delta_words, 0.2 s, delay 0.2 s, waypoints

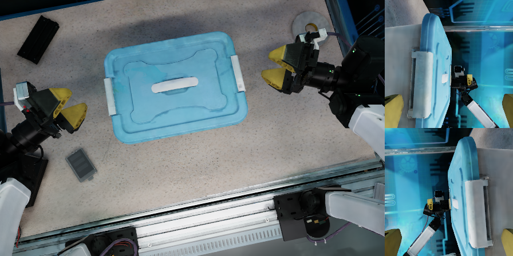R 183 546 231, -96 11 26, 10 99 -5, 86. L -262 540 143, 74 10 66, 7 -99 7, 86. Camera 761, 0 99 15, 100 0 0

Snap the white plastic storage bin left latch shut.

R right 7 up 8 away 1 tipaway 1 ccw 1 open 1 L left 8 up 4 cw 1
